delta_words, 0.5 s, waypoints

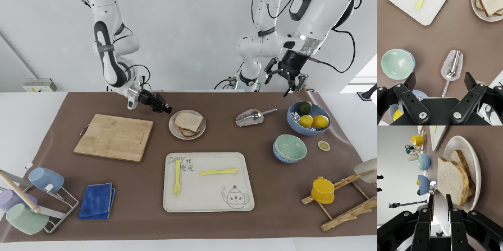R -91 702 609, 89 27 -37, -25 96 11, 22. L 354 492 538, -14 99 -10, -59 0 81, 88. Camera 795, 1 81 59, 100 -1 0

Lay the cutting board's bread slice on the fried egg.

R left 128 up 145 near 49 tipaway 11 cw 1 tipleft 27 open 41 L up 1 tipaway 0
